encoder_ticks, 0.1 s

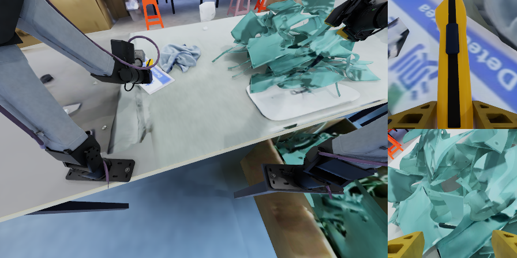R joints -26 95 72 -9 -25 13, 466 -460 220, 88 4 -48, -18 -89 -41, 57. L joints -8 106 42 26 -8 -6, 441 269 33, 80 2 -60, 2 -100 -1, 26. Camera -87 1 415, 52 4 -85, 4 -100 -2
1752,3134,2871,1949,1762,2196,57,1953,3251,2526,2347,1962,1985,26

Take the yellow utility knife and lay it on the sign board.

1753,3135,2871,1950,1760,2197,58,1953,3246,2531,2341,1957,1986,0
